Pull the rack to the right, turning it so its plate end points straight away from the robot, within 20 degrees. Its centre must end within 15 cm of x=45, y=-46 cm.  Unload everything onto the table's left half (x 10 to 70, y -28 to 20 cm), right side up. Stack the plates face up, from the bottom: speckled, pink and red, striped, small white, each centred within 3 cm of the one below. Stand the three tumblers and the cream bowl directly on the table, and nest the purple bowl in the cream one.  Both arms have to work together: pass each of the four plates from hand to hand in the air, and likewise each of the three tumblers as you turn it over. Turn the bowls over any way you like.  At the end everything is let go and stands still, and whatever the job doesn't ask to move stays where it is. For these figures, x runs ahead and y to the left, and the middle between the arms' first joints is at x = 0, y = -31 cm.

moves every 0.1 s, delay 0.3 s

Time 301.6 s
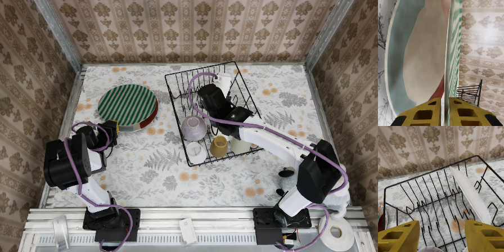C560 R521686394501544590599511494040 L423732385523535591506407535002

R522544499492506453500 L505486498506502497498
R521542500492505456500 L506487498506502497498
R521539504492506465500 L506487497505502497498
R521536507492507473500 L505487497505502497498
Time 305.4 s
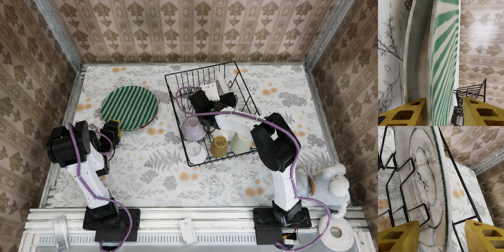C560 R538714408550538578574435484040 L423737387525530592507404529027

R496491505502500502483 L500532483464499506500
R496495503500498500495 L499529482465499507500
R496493502 L499524484469500506500
R496492502501498499500 L499518486473500506500
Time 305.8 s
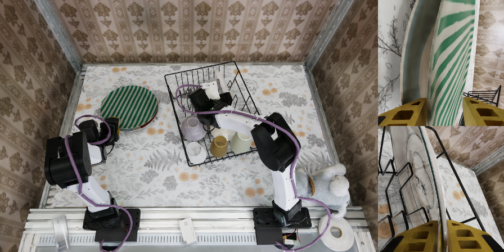C560 R538713409550538578576438481006 L423736387523550584512413548027

R497479502504497500496 L499514487480500505500
R497466502507496501496 L500512487486500504500
R498442500511495502496 L499511484489500502500
R500418498516494503496 L498510484491499501500
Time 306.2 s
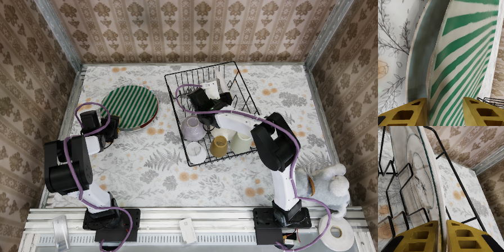C560 R538713409550538578576438481005 L423737388519566573516424563027

R503399494519493504496 L497509476491498501500
R505389493524494507496 L497510467489497500500
R503396494524495510496 L502502458488498499536
R502408494521495511496 L504493455487498497536
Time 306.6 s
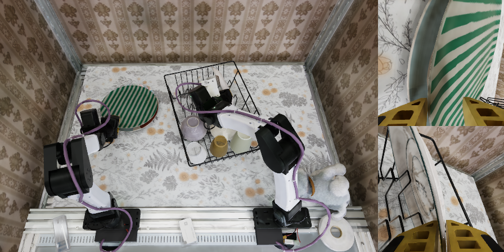C560 R537706409546536581576436485005 L423735387518567572518426565027

R496433493516494516496 L515478463490502495520
R490450492512493521496 L525474469490506492500
R482460491510493531496 L538473477491512489500
R478464489509493540496 L545467486494515487500
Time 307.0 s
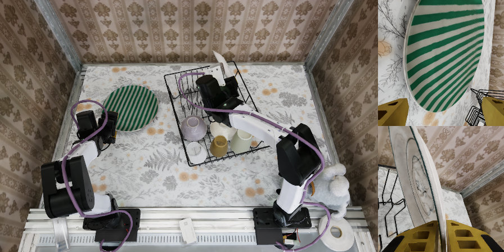C560 R538686408541528587577438483005 L423728382517565574519424562062

R474463488509494547496 L550463489496517486500
R472463486509495550496 L550463489496518486500
R470462486507497551496 L549462489495518486500
R469461487506498552496 L549462490495518486500
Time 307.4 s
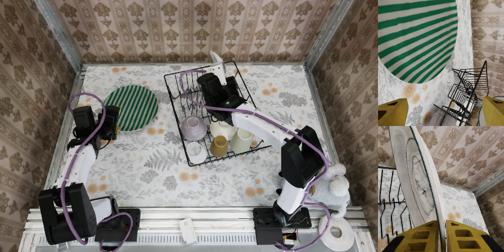C560 R535686406532536588586451489005 L432710379528557577521418553063

R469460487505499552496 L548461491496518487500
R469459487504499552496 L547461492496518487500
R469458487502500551496 L545464496496517489500
R467456488502500551496 L542469501496515490500
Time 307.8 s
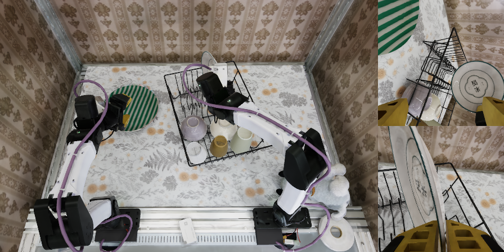C560 R529688403516550585598483491005 L446693380547546575522411541063

R467454489501501551496 L537490508493510493500
R468454490500502551496 L532508515490506495500
R468452491498503550496 L524519515489503497500
R467450491497503550496 L517520515489501499500
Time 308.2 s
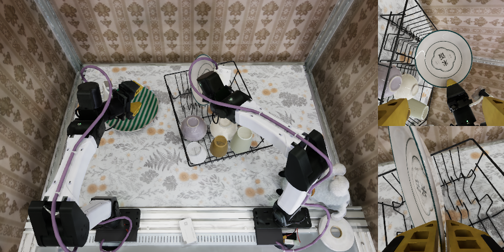C560 R523691400502560580599512489005 L458676380562535570520406528063

R468449492496503549496 L508516511490499500500
R469450493495504549496 L504514508491498500500
R470451494495504547496 L501513506492498500500
R470449495495505546496 L501514506492498501500
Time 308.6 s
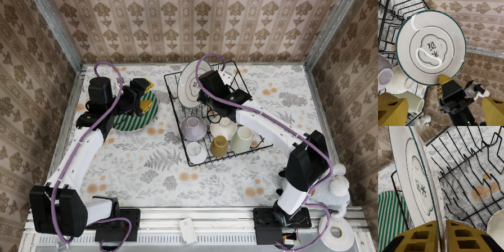C560 R515693396485568572589541480005 L467677383569534564518406530063

R474449497498505540496 L501515505492498501500
R478449500501505534496 L501516505491498501500
R483448503505503527496 L500516505491498501500
R485448504508501522496 L500514504492498501500
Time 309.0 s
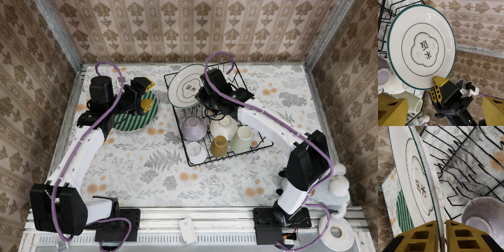C560 R510695393469572563571561464005 L468676384569533564518406530063

R487448505511500519496 L499511502493499501500
R487448506512499517496 L499508499495499501500
R488448506512498516496 L500505499497500501500
R488448506513498516496 L500504498
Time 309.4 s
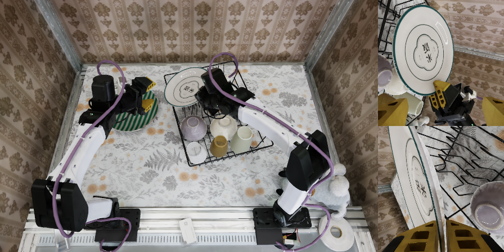C560 R508695391463572558558567453005 L468679385569536563517407534063

R488448506513498515496
R489452507513499513496
R490462509512499510496
R491476510509499507496
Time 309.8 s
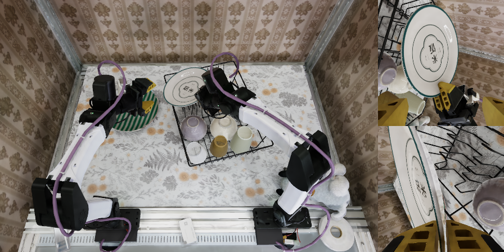C560 R508694391461572558556568452005 L468680385568539562518409537063

R493490508505499504496
R496497505
R497500504
R499502503
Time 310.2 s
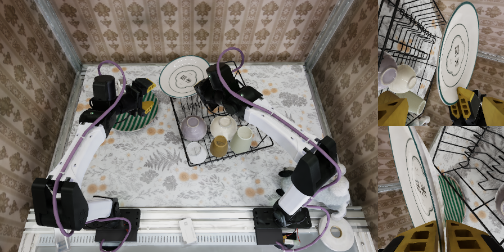C560 R506683392454562564549577459005 L468680385568539562518409538063

R499503503
R500504502
R500505501
R499505501
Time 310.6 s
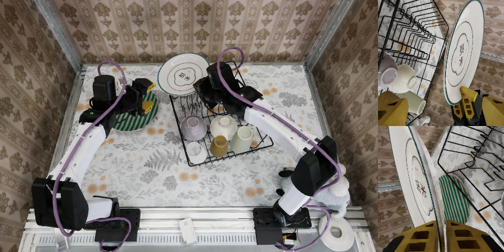C560 R505681393453559565547580462005 L468680385568539562518409538063

R499505501
R499505501
R499505501
R499504501
R499504501 L507500508503498500500
R499503500 L514501516507497500500
L523507522507497500500
L526514525504497499500
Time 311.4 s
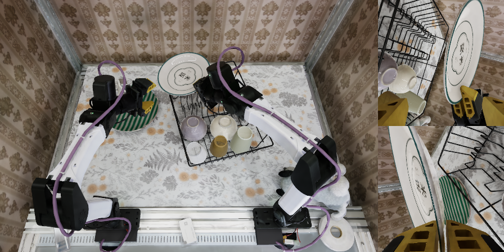C560 R505681393453559565547579462005 L468680385568539562518409537063

L523517522501497499500
L518516518499497498500
L509507512499497498500
L504501508500498498500
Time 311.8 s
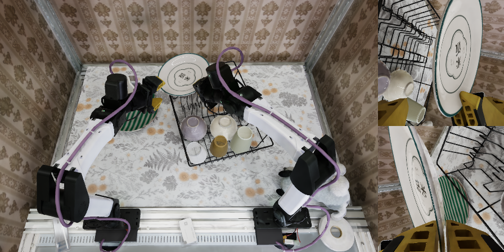C560 R505682393453560565548579461005 L476683390568537563521408532063

L501497505500498498460
L501495504501498498460
L501495504501498498460
L501495504501498498476
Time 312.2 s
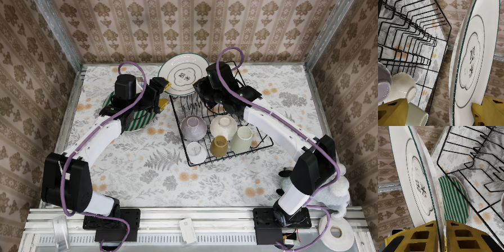C560 R505682393453560565547579461005 L480688392568539562521409534054

L500496504500498498486
L500500502500499499495
L500501502500500501495
L500501501
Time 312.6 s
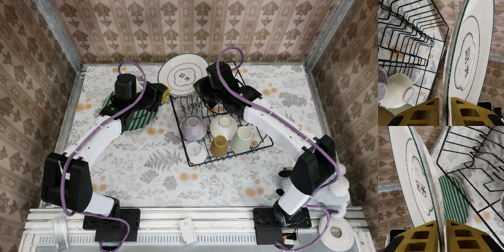C560 R505682393453560564547579461005 L480687393568537563519408534005

R502501500501500498536 L499502501
R501502499500500498536 L499502500
R505501494499500498525 L498503500
R509506488496501497500 L498496499
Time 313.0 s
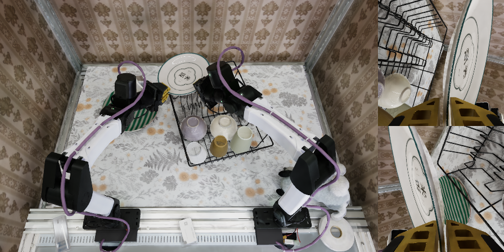C560 R505682394452559565546580461010 L480686393568537564518408535004

R518503477494500495500 L483500499501497500496
R527500467493499492500 L469504498500495501496
R540505458492495484540 L448510497499491502496
R549516454490491477540 L430513495498487503496
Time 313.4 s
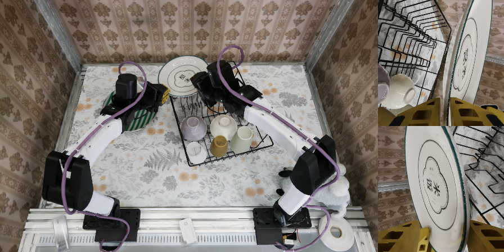C560 R505680394452558566547580464040 L480688393567539563520409536004

R556540454486487468526 L422502493502485502496
R560561455481484461506 L425485493507486501496
R561569454479481458500 L429475496512487502496
R561569449478479458500 L431474499514488503496
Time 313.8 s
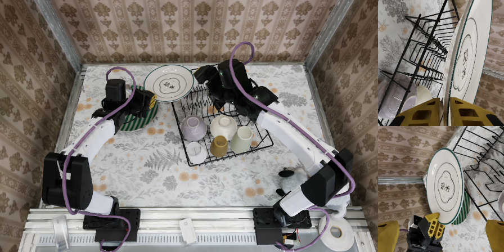C560 R512670387452557567555579473081 L463700393556551566520415548004

R562565446477476460500 L444489501515488504496
R563563444476475462500 L456503503516488505496
R563561444474475463500 L475520504515490504496
R561561442473474465500 L485525508516490504496
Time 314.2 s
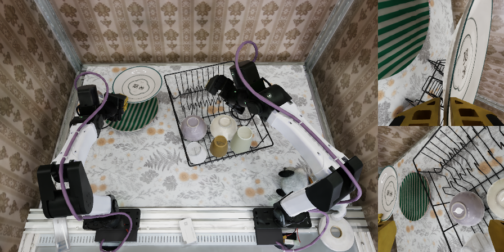C560 R526677381464572559581556481085 L436702393537554576516416552004

R552561446472476469500 L491526512516493502496
R545562449471479473500 L491525512514495500496
R532562456470486480500 L494512513514497498496
R524565461469492484500 L496500513514499498496
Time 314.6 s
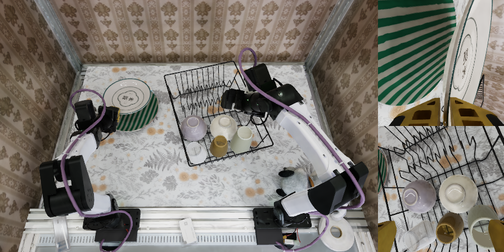C560 R542685375477585548596527498085 L427720389525557578514418556004

R518562464470497487500 L497486514515499498496
R516558464471499489500 L498479513514499498496
R516545464475501491500 L499478510512499497496
R515536465477502492500 L499478509511500497496
